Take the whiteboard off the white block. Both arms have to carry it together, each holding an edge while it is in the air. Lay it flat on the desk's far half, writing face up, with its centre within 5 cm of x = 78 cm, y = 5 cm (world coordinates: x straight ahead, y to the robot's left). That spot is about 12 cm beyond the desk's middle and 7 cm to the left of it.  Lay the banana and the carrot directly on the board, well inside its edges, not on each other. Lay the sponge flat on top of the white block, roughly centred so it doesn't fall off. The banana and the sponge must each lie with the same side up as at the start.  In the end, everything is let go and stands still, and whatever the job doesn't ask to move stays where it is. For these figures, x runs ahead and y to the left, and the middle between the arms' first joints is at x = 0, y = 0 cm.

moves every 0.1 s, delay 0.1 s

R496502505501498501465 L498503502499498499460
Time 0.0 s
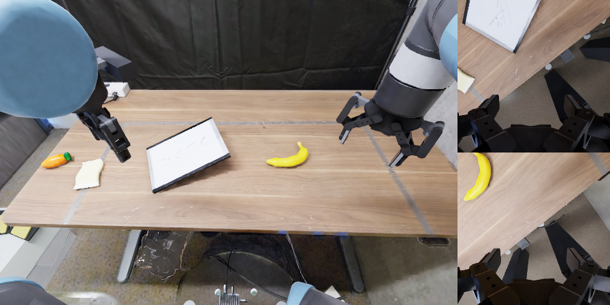C547 R565581322499600501576501435085 L441579325500600502576501434085

R492505510502496502465 L497506505498496498460
R481512524504491506466 L492513511495492494460
R473517534506487509481 L489519515493489491473
R465522544507482512500 L484527521491484487487
R462524546507481513500 L483530524491481486500
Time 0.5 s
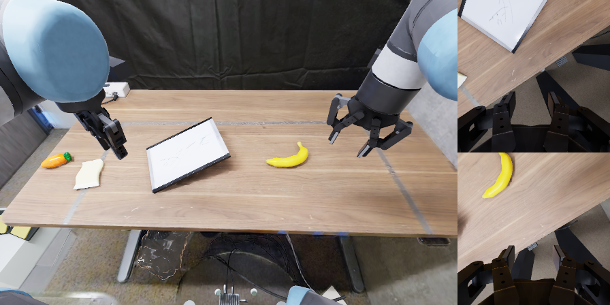C547 R558584332491599507583511445050 L438584329509600496582491443043

R460525548506480514500 L481532527491479484500
R460525547505481514500 L482532527492479483500
R461524548504480514500 L481532527493480482500
R461524547504480514500 L481532527494480482500
R461523548503480515500 L481532527496480482500
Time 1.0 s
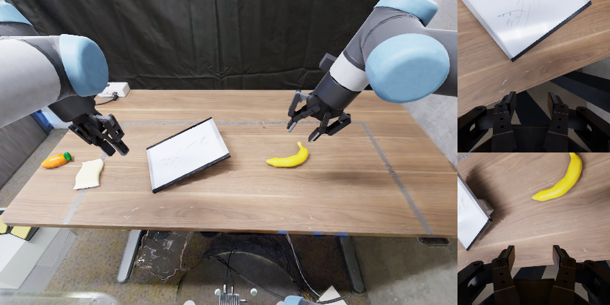C547 R541595354467594509590534474050 L430598342537593491589462474043

R461523547502481515500 L481533527497479482500
R461523548501481516500 L481533527498479482500
R461524547501481515500 L481533527498479482500
R460524547499480515500 L482533527500480481500
R460524547498480515500 L481533527501480481500
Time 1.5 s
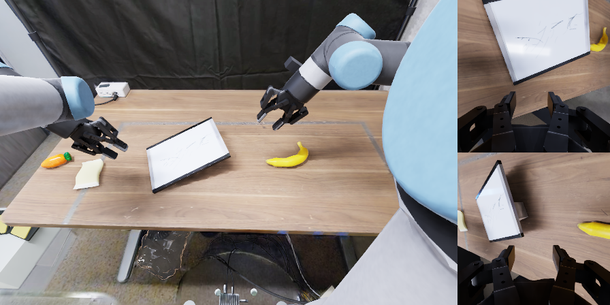C547 R524605377444583499583556502050 L421612355563578504578437504043

R461524546497481515500 L484534525502481483500
R462524545497482515500 L487534523502482484500
R463530532497485511500 L499535517502488489500
R465536520497489508500 L507536514501492492500
R474532505498494504500 L512528507500497497500
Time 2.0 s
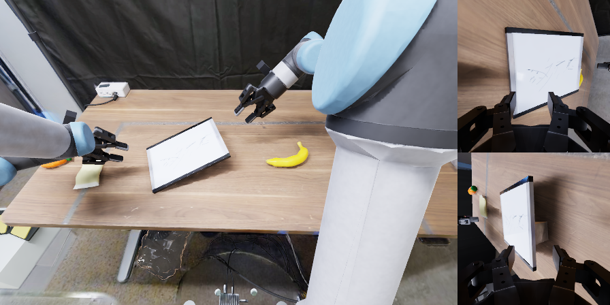C547 R507616396431569478566572521050 L416627366575561526558420518043

R482524500499498502500 L510520503
R492512497 L507509499
R496507497 L504506499
R499503498 L502503498
R499503498 L501503498
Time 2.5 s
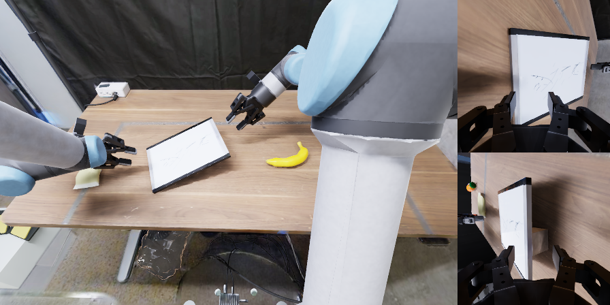C547 R501624397430567476563574523050 L419633368576559527556419519043

R499502498 L501502498
R499502498 L501502498
R499501499 L501502499
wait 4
R495505498
R490509497
R482515494
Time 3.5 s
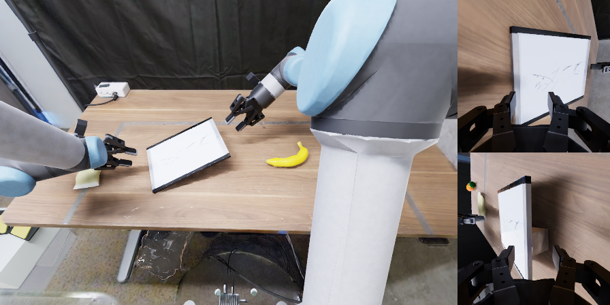C547 R500625396430567475563574522050 L419633368576559527556419519043

R477519493
R476521492
R478520493
R485517495
R490516496
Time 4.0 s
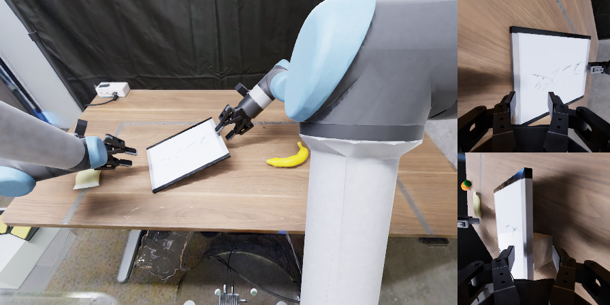C547 R490633394430567475563574522050 L419633368576559527556419519043

R496512498500499500460
R499509499500499500460
R500504500500500500460
R500502500500500500466
R501501500500500500478
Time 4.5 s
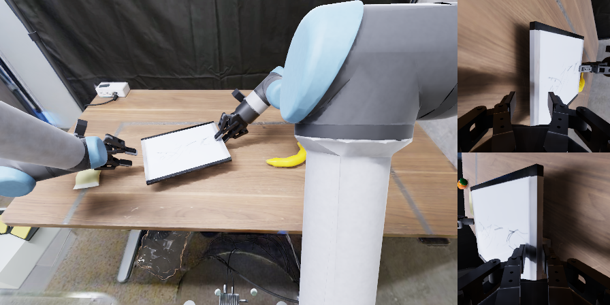C547 R489637393430567475563574523022 L419633368576559527556419519043

R501501500500500500478
R501501500500500500478
hold
hold
hold
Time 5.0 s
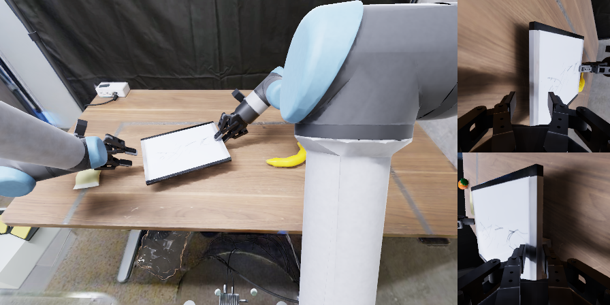C547 R488637393430567475563575523022 L419633368576559527556419519043

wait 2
L505501501499499501500
L510503502499499502500
L517507505499499504500
L520510507499500504500
L519511507
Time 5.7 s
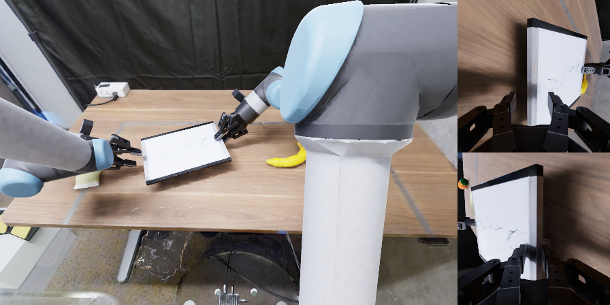C547 R488637393430567475563575523022 L423635369574562527558421521043

L514510506
L508506503
L504504502
L501501501501500500460
L500500501501500500460
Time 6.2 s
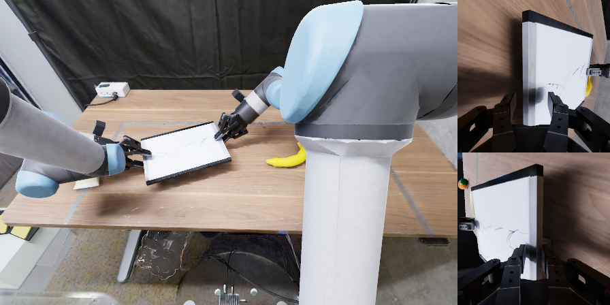C547 R488637393430567475563575523022 L428639371573563526559422521042

R501499500 L500498501500500500460
R501497500 L500497500500500500473
R501494500 L500493501500500501478
R501491501 L500490501501500501478
R501484501500500501490 L499482501500500501478
